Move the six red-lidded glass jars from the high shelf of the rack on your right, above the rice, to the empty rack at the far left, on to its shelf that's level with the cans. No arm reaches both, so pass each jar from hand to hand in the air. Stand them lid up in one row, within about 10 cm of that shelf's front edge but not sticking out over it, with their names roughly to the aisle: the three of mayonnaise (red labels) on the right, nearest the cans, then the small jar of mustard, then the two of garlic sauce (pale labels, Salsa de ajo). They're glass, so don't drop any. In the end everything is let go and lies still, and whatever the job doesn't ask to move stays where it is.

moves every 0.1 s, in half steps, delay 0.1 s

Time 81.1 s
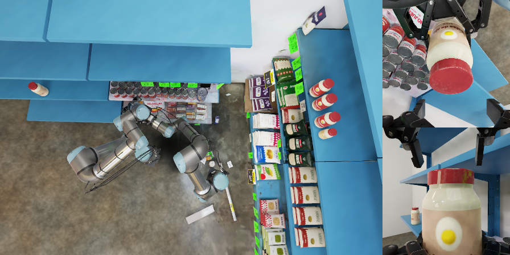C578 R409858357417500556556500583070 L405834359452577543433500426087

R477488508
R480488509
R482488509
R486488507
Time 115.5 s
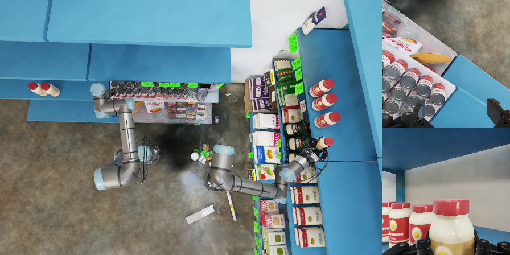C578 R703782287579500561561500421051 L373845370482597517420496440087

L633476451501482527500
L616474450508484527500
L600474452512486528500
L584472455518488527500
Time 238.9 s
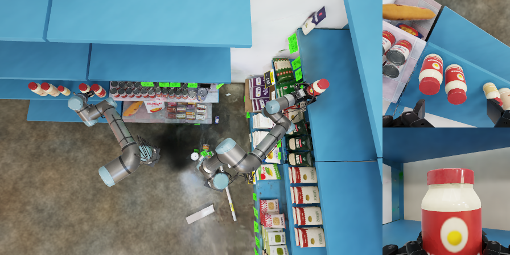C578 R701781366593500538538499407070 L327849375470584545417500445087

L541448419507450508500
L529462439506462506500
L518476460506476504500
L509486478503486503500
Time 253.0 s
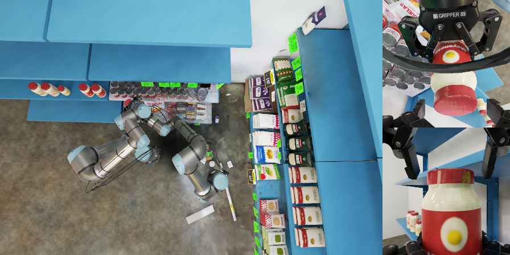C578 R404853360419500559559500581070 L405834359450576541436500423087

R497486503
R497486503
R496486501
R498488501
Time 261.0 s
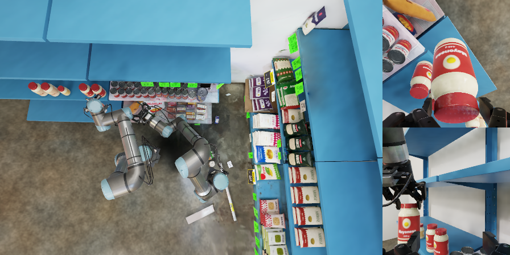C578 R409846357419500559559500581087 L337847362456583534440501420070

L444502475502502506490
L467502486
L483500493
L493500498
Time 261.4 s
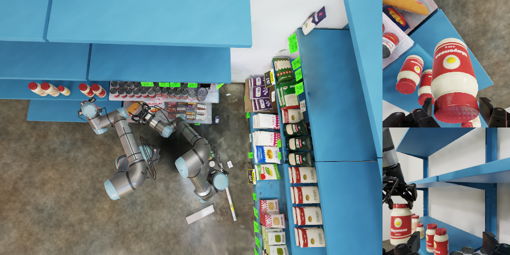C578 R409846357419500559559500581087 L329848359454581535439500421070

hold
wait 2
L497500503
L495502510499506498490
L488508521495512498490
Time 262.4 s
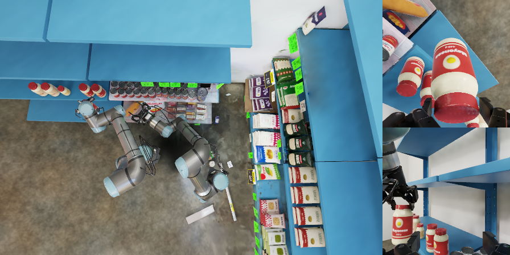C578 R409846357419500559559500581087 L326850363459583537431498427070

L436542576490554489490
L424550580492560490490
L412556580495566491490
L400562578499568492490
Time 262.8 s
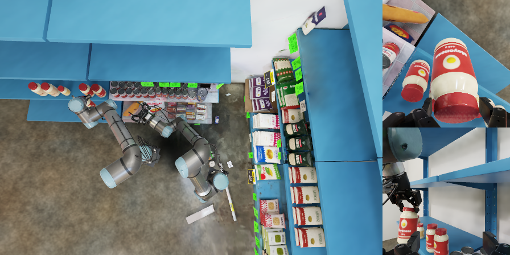C578 R409846357419500559559500581087 L318856372472587541416499445070

L390566573504570492490
L383570565511570494490
L378574556516566497490
L376574544519564500490
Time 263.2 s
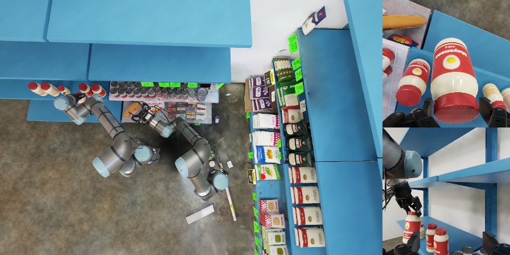C578 R409846357419500559559500581087 L305864381488587548404502472070

L376572533522558503490
L383568523525552504490
L392564513525546506490
L405556506524538506490
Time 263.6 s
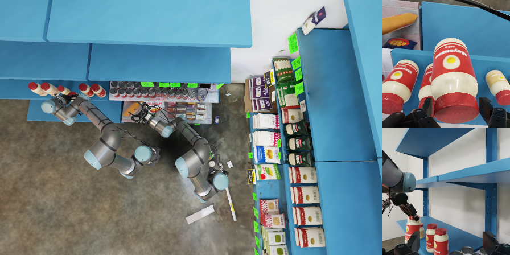C578 R409846357419500559559500581087 L292872385499583556400503493070

L422546502519530506490
L443532501515522505490
L464520500510514503490
L479510501507508502490
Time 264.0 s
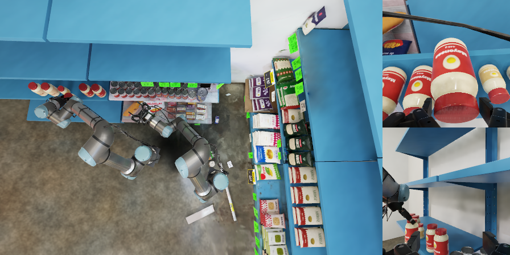C578 R409846357419500559559500581087 L282878385505578563400501508070

L490504501
L496500501
hold
hold
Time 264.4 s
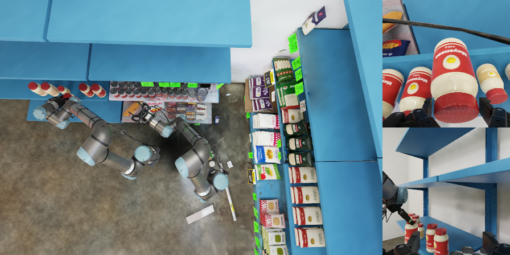C578 R409846357419500559559500581087 L281879385506577564400500510070

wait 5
L500502511
L501502521
L500504530
L501506538
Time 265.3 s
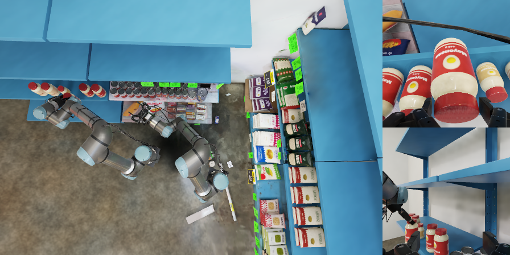C578 R409846357419500559559500581087 L280879386506576564400500510070

L500506540
L501506544
L501506544
L501506544
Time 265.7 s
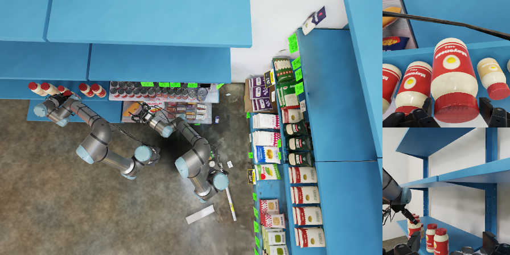C578 R409846357419500559559500581087 L280879391506576564400500510070

L501508544
L501508544
L501508544
L501506544
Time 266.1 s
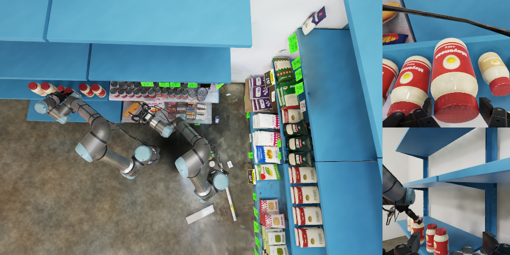C578 R409846357419500559559500581087 L281880397506576564400500510070

L501506544
L501506544
L502506546
L502506546
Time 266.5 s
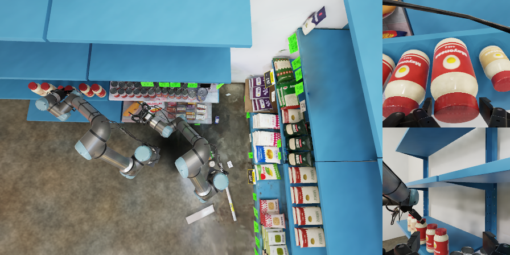C578 R409846357419500559559500581087 L281880401506576564400500510070

L501508544
L500510540
L501514532
L500518523
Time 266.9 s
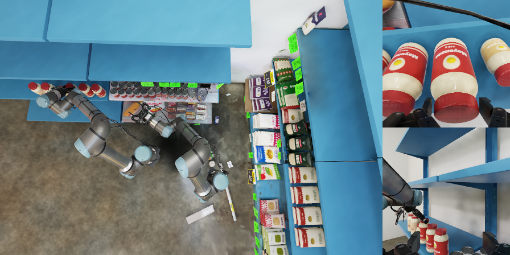C578 R409846357419500559559500581087 L281881406506576564400500510070

L501520515
L501520508
L499514504
L501512502
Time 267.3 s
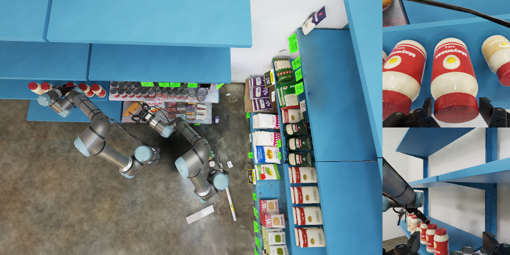C578 R409846357419500559559500581087 L281883409506576565400500510070

L501510502497500499514
L502508499497500499510
L502506499497500499510
L502504499500500500510
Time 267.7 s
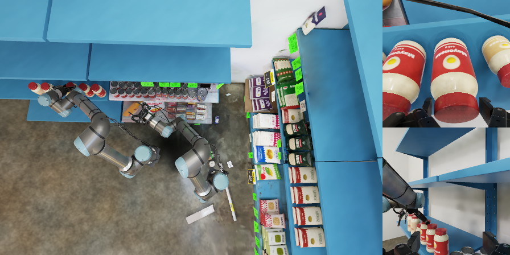C578 R409846357419500559559500581087 L281884409506577564400500510070

L500502500500500500509
hold
hold
hold
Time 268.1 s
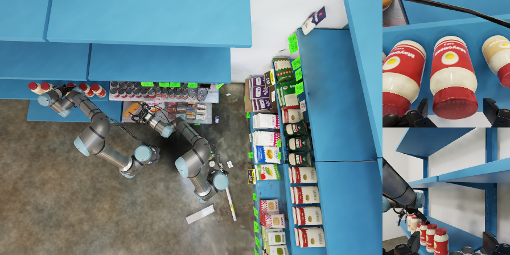C578 R409846357419500559559500581087 L281884409506577564400500510080

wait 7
L500492494
L500484487
L500476481
L498468475
L499464473
L498462471
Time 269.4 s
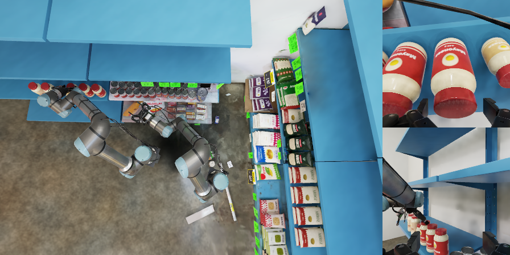C578 R409846357419500559559500581087 L281882407506577564400500510080

L497462469
L499464466
L498466465
L499468462
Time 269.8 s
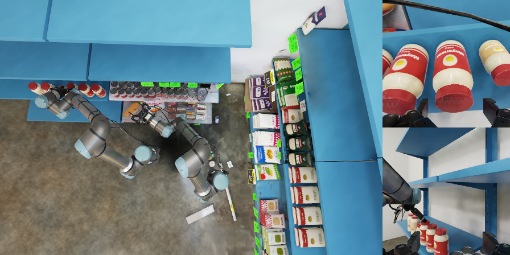C578 R409846357419500559559500581087 L280878403506577564400500510080

L499472462
L501472461
L500472460500500500507
L500472460500500500507
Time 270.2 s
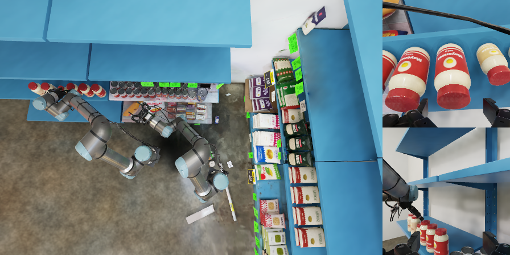C578 R409846357419500559559500581087 L280875398506577564400500510080

L500472460500500500507
L501472461500500500507
L500478470
L501484478
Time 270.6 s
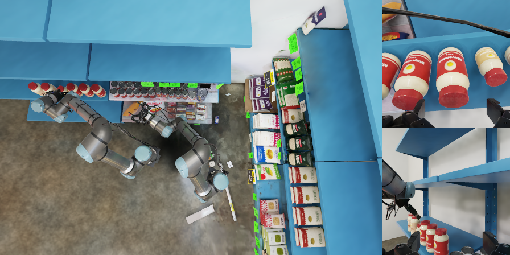C578 R409846357419500559559500581087 L280872394506577564400500510087

L500490487
L502494493
L501496497
L501496497
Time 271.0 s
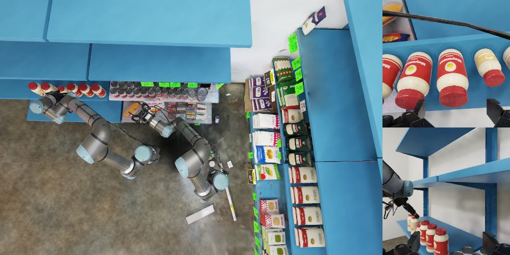C578 R409846357419500559559500581087 L280871393506577564400500510087

L502496499
hold
hold
hold
hold
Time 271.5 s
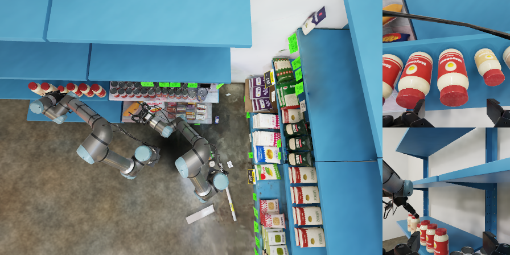C578 R409846357419500559559500581087 L280871392506577564400500510087

hold
hold
hold
hold
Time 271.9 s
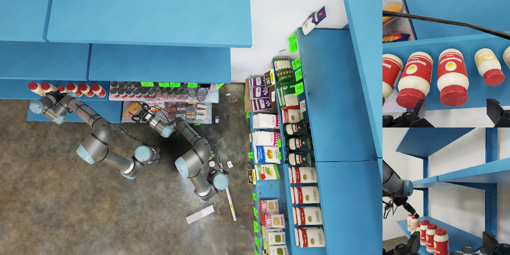C578 R409846357419500559559500581087 L280871392506577564400500510087

hold
hold
hold
hold
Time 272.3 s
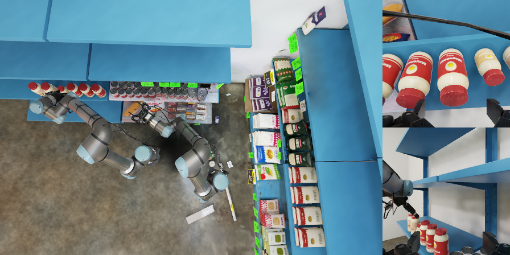C578 R409846357419500559559500581087 L280871392506577564400500510087

hold
hold
hold
hold
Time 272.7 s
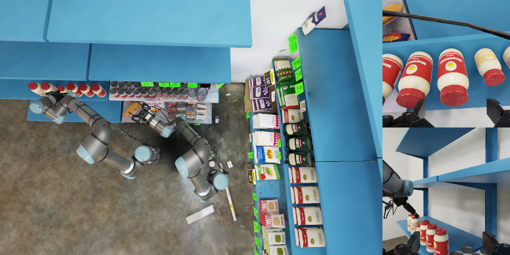C578 R409846357419500559559500581087 L280871392506577564400500510087

done
